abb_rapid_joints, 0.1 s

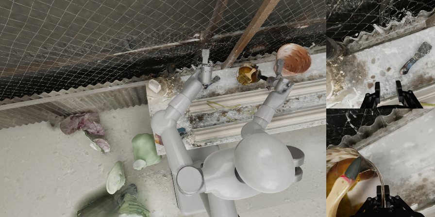R joints 37 3 45 -70 -44 62 41, 571 -472 106, 62 -6 -78, -36 -91 -22, 5. L joints -79 7 78 -61 -129 47 60, 596 -14 226, 42 -14 -90, -24 -97 4, 28. Camera 98 322 1357, 27 -5 -96, -17 -99 1
T_ROB_R: MoveAbsJ [37.1,2.9,45.2,-70.4,-44.1,61.7,40.9], vmax, fine, tool0;
T_ROB_R: g_MoveTo 5.0;
T_ROB_L: MoveAbsJ [-79.1,7.3,78.4,-60.7,-128.6,47.5,60.3], vmax, fine, tool0;
T_ROB_L: g_MoveTo 28.3;

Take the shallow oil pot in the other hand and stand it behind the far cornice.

T_ROB_R: MoveAbsJ [39.0,5.2,49.2,-65.1,-42.8,58.5,37.7], vmax, fine, tool0;
T_ROB_R: g_MoveTo 0.0;
T_ROB_L: MoveAbsJ [-79.2,7.4,78.6,-60.7,-128.8,47.4,60.2], vmax, fine, tool0;
T_ROB_L: g_MoveTo 29.7;
